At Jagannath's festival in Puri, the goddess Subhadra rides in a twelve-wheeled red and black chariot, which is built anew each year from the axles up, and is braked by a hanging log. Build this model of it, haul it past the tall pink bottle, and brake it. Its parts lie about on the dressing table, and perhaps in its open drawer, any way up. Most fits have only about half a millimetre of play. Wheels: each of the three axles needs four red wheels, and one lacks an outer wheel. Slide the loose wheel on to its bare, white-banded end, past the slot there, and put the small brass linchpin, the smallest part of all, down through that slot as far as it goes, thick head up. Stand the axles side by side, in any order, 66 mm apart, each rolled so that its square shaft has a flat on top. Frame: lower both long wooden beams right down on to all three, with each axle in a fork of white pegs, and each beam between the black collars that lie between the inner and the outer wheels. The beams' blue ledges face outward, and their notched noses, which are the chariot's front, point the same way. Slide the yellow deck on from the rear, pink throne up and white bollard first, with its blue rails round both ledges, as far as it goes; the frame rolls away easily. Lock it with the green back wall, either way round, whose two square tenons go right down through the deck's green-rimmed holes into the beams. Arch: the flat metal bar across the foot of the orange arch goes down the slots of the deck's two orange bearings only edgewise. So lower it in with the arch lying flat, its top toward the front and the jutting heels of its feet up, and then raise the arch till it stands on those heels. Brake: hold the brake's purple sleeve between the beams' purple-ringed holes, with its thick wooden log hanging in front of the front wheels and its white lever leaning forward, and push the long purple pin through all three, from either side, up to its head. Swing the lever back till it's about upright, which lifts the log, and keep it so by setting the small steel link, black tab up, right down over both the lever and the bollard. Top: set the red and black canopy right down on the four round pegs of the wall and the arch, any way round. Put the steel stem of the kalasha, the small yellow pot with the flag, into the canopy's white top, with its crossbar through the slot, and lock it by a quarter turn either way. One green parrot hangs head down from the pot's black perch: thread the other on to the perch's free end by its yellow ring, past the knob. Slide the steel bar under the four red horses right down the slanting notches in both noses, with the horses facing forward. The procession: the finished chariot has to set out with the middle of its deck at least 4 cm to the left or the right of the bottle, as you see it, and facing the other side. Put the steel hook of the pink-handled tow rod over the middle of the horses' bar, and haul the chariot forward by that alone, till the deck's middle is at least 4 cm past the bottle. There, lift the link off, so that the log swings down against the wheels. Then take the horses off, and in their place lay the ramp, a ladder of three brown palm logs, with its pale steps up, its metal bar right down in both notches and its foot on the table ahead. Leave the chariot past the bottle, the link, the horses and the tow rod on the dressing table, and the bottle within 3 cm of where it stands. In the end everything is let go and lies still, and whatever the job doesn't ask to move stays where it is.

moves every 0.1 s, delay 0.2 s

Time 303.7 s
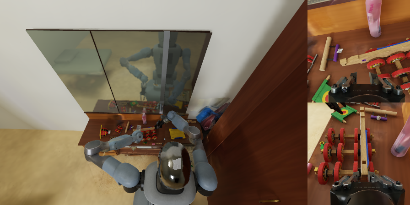C549 R496823429438578491485500599020e578730360 L453809409490583555598519489030e388715324

R520477503 L498503495507507505500
R534473507501500498509 L499504494506508505500
R539475506502500497509 L498503496507508505500
R545479507503501496507e534488494 L498504496507508505500
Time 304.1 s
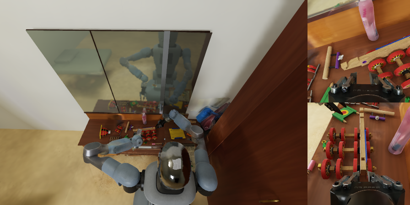C549 R502817430439578491486500599021e584727360 L453809408491575565594528481030e387716321

R549482507502501495500e532490492 L498505494506507505500
R547481507502501496500 L498504495506507505500
R548480509503501496500 L498503496507508505500
R551481509503501495500 L497503496507508505500
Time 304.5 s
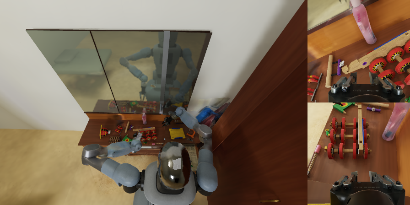C549 R522809434444583495487498599028e597721358 L452809408493567574589538474030e385716318

R551482508503500495500 L497504495507507505500
R550483508503501494500 L497504495507507505500
R551485509503502493500 L496505495506507505500
R551487509503502492500 L494505497507507506500
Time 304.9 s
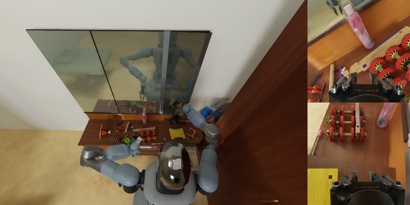C549 R543802438450587499489494599028e607715355 L452809407498558582583547469030e384716316

R552489509504502491500e517492491 L495504498507507506500
R553496509505504487500e518493489 L495505496507507505500
R550502509506507485500 L495503497507507505500
R536507506505506486500 L494505496507507506500
